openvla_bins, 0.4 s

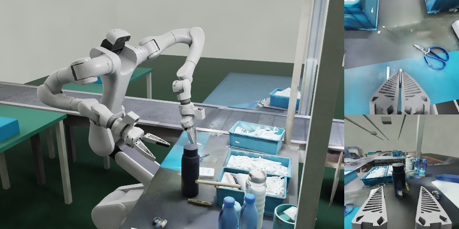R -49 159 1450, 84 48 -25, -44 35 -83, 119. L 123 167 1894, 21 95 23, -46 30 -83, 3. Base. Camera 824, 0 -94 -34

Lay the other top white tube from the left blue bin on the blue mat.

128 128 128 128 128 128 252 129 128 126 126 129 127 54 128 128 128
